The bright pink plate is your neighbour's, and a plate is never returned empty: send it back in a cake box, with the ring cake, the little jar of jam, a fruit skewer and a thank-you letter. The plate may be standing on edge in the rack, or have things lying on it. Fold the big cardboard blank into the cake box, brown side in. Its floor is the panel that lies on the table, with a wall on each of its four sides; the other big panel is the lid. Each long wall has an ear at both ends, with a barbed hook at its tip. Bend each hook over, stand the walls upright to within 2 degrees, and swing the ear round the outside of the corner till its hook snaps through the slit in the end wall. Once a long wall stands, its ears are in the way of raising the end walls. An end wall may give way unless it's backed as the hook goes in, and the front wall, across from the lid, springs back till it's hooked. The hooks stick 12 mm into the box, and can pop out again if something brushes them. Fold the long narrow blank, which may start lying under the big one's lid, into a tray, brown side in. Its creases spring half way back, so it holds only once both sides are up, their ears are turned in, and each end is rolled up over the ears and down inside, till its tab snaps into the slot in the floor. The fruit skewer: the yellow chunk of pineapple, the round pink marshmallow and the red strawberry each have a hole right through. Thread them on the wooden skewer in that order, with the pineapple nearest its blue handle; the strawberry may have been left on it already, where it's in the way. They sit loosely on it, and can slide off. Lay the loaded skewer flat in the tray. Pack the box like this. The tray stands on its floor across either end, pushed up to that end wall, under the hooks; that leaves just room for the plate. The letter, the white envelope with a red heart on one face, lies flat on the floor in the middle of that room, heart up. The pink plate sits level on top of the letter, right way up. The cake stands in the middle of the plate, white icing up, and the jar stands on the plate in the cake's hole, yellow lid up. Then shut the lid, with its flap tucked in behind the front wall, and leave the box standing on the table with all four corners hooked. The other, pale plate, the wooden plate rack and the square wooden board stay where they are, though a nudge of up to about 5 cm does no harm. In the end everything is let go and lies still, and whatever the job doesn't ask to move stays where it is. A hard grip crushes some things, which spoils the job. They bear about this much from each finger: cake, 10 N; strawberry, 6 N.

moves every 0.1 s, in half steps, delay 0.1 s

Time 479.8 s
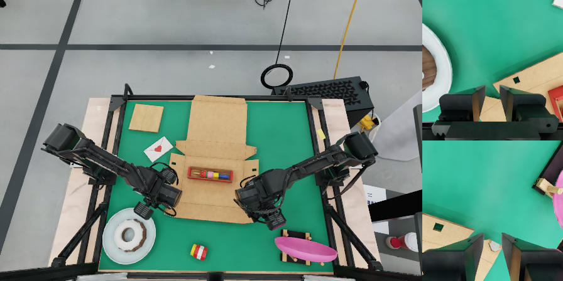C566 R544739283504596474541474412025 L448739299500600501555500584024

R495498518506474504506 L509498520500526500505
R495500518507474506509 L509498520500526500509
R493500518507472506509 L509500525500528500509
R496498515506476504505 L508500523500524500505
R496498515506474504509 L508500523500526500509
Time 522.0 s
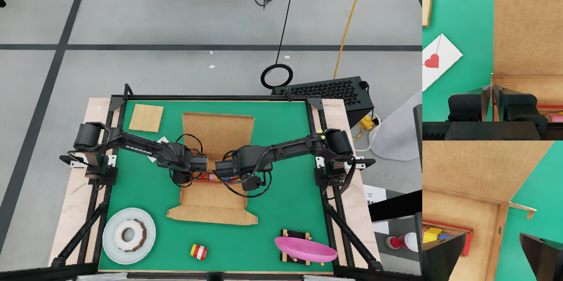C566 R530731327506594532598488518070 L470741338503591541600500493005

R513502520510462489505
R513504520510462489500
R512508521508472492500
R514510522504482494500
R515512524504488494500
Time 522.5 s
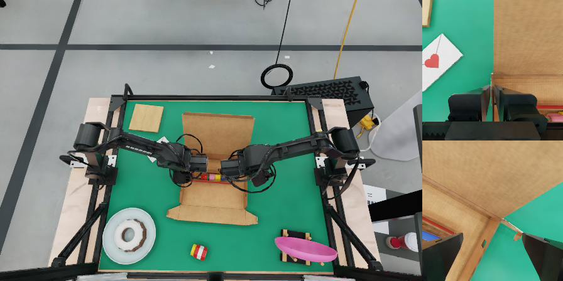C566 R533732332504592539588478542075 L470741338503591541600500493005

R509508516503492497500
R504514509
R501518506
R501522506
R501518506
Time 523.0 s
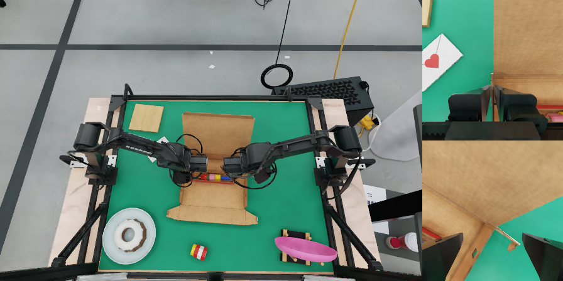C566 R534736335504591540586477545075 L470741338503591541600500493005

R501518506
R501516506
R502512505
R501510502
R500512500
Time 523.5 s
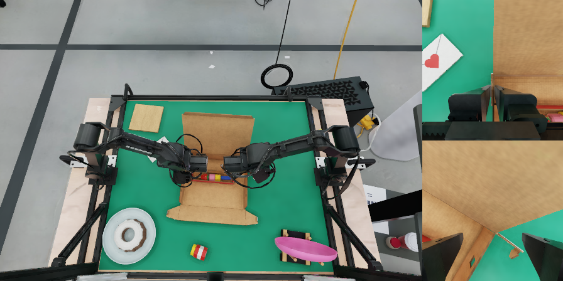C566 R535739336504591540586477545075 L470741338503591541600500493005

R500512500
R501508502
R499502498500510504494
R501500493500518509494
R499500494501514506500
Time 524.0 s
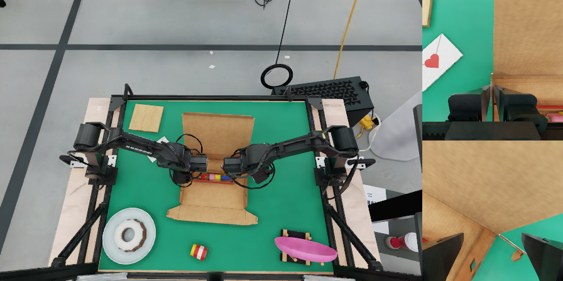C566 R535741336504591540589479540070 L470741338503591541600500493005

R499500494501516508493
R499500494500522511493
R499500494500518509500
R500500496499516507490
R499498494500518509490
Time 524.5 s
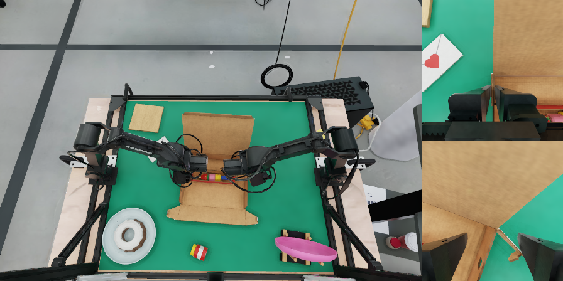C566 R535741335503591541595484527060 L470741338503591541600500493005

R499498492499524512486
R499500492499526513491
R498500495500524511486
R498500495500520509490
R498500495500522509487
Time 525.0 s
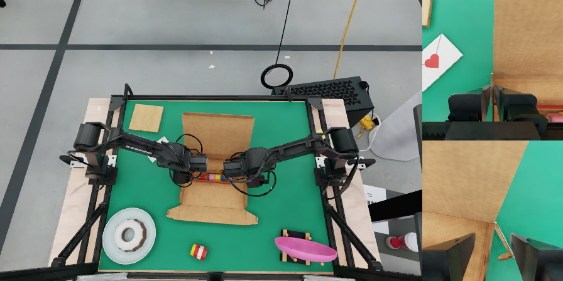C566 R535741333504591541600493506038 L470741338503591541600500493005

R498500496500524511491
R497498497500516509487
R499498498500508504491
R500500500499504503488
R499500498499504503492
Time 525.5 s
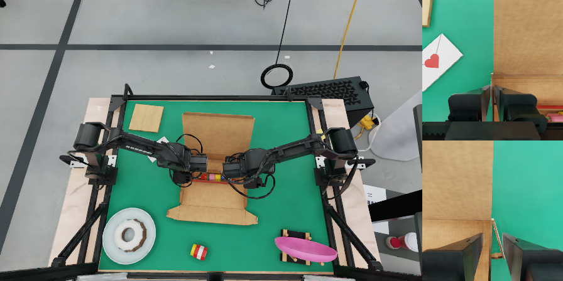C566 R534741333504591540600498494020 L470741338503591541600500493005

R500498500501504502490
R498498501500502500494
R498498501500500500493
hold
R497502499501500502491
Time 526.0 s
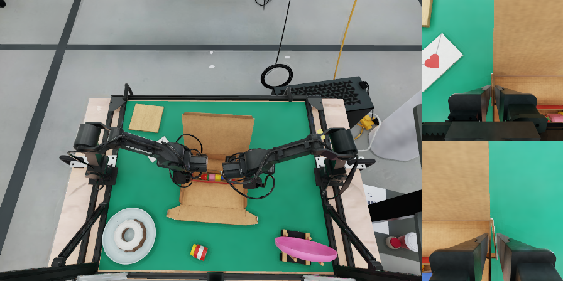C566 R534741333503591540600499493006 L470741338503591541600500493005

R500504500500500500494
R502504499500500500495
R500502500499500498495
R500502500499500498495
hold
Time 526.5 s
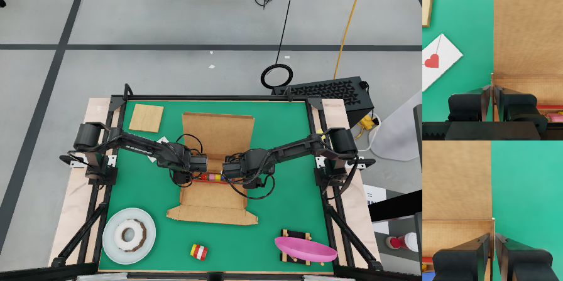C566 R534741333503591540600500493005 L470741338503591541600500493005

hold
hold
R503502501500500500519
R503502501500500500519
R500502500500500500515
hold
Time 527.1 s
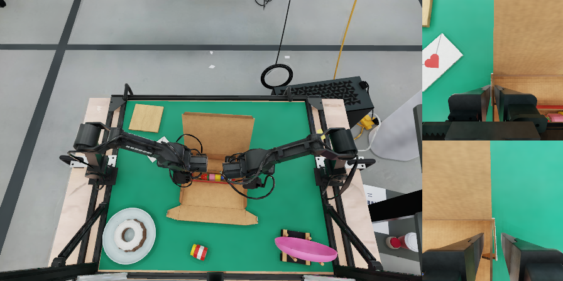C566 R534742333503592540600500493023 L470741338503591541600500493005

hold
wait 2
R501458493
R502420484
R496438476495510504506
R492480473492522508506
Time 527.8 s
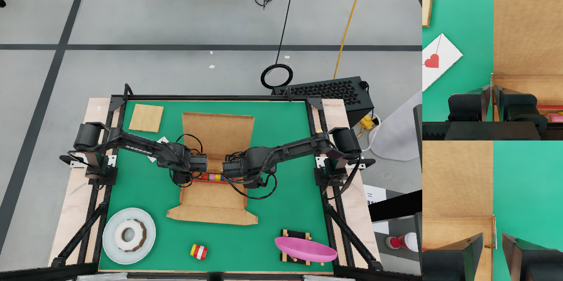C566 R534731330503592540600500492025 L470741338503591541600500493005

R491502475492524508500
R493502475491524509506
R490500474491524510506
R490500478493522510500
R491500475491522509506
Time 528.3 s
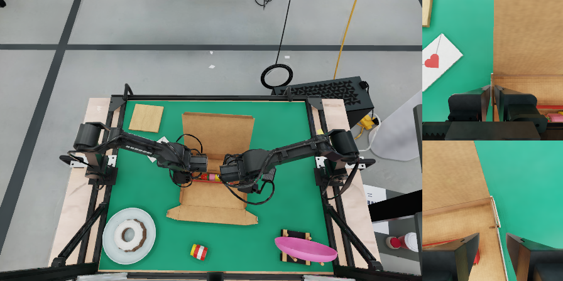C566 R531732323503594533595508470034 L470741338503591541600500493005

R490500474491524509505
R491500475491522509500
R490502474491522510506
R490500474491524510506
R490500478492522508500
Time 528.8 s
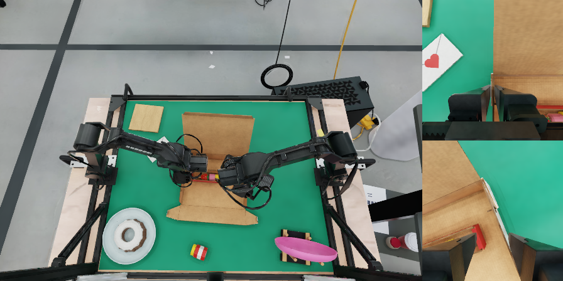C566 R529732317502597526587511451043 L470741338503591541600500493005

R491500475491524509506
R490500472491524509506
R491500475492522508500
R491500475491522510506
R489502474491524510505
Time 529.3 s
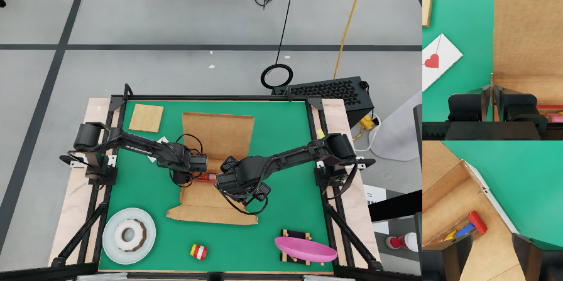C566 R527732311499598519575513435051 L470741338503591541600500493005

R489500476492524508500
R491500475491524509506
R490500474491524510506
R491502475493522510500
R489500476491522510506
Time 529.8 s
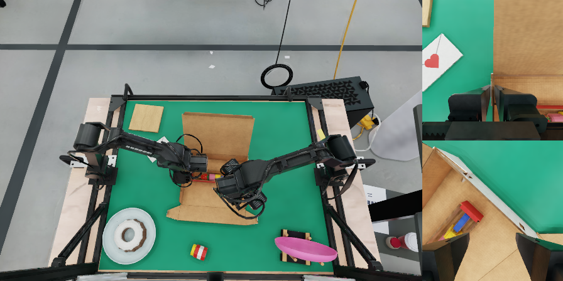C566 R524732305494599514558514420059 L470741338503591541600500493005

R490500474489524509506
R492500477491522509500
R491500475492524508506
R490500474491526509505
R489498476491522509500
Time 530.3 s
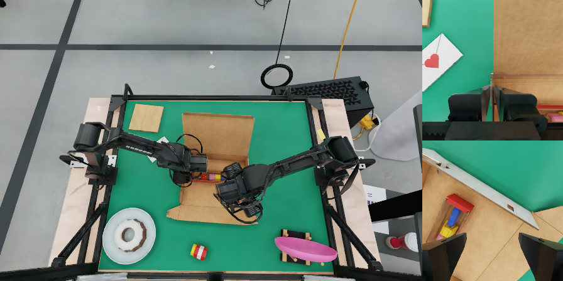C566 R522732299489599508539512409069 L470741338503591541600500493005

R489500476491522510505
R490500474491524510505
R491500475492522508500
R491502475492524508500
R489502474491526510500
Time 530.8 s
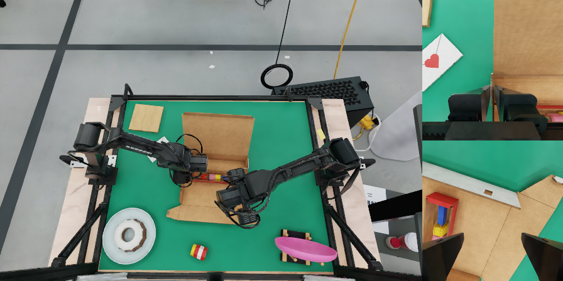C566 R519732293483598505520508402073 L470741338503591541600500493005

R489504476491522509500
R492506477491522509500
R489506476491524510500
R492508477492524508500
R491512480495514504500
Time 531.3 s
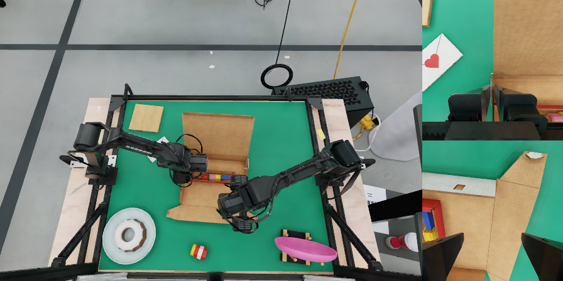C566 R517734286475597502498502400073 L470741338503591541600500493005

R492518482497506503500
R491520480499506503500
R490518478499506503500
R493516484
R493520490
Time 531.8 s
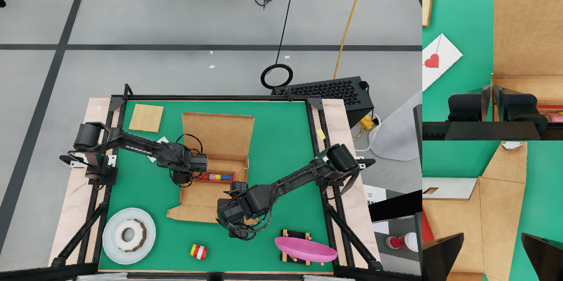C566 R515738282474597502494500400073 L470741338503591541600500493005

R495524494
R495530494
R497530493
R496530491
R496530491
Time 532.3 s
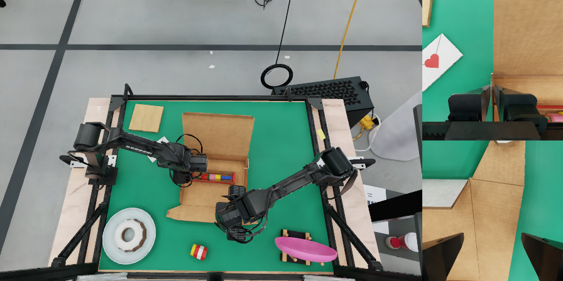C566 R514745280474596502494501400073 L470741338503591541600500493005

R495528494
R497528497
R500530500
R501518502
R499506503498502501489
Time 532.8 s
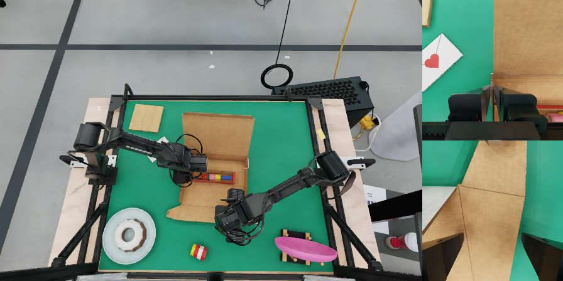C566 R514751279474596502494501400073 L470741338503591541600500493005

R499500503498502501489
R502502504500500500482
R502502504500500500488
R499496498500500500483
R501496497501500497487
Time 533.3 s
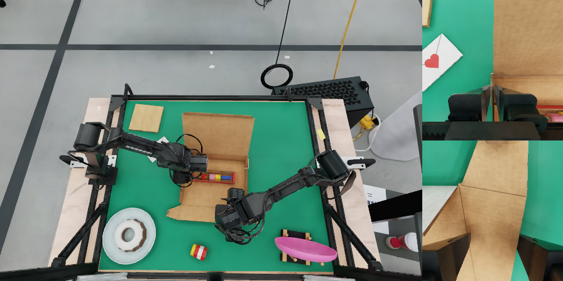C566 R513750280473596502493500400052 L470741338503591541600500493005

R501492497500500500482
R501492497500500500487
R502492499502500499483
R502490499501500497487
R501488502499502498484
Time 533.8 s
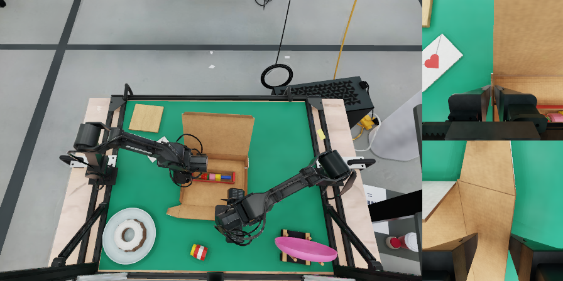C566 R513748279473596503494501400033 L470741339503591541600500493005

R502490504500502500488
R502490510500500500484
R502494514499500498487
R503496516499500498490
R502500510500500500493
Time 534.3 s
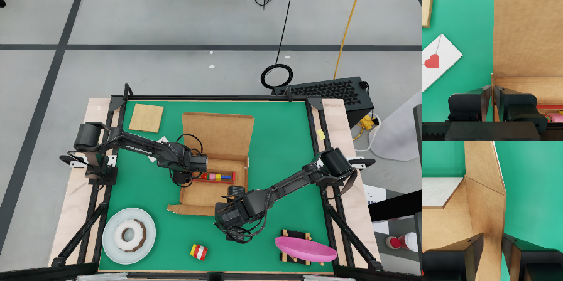C566 R513745281473596501493499400020 L470741339503591541600500493005

R505504511502500499490
R504504514502500499491
R502506514501500497492
R503508512501500497494
R505508511501500497492
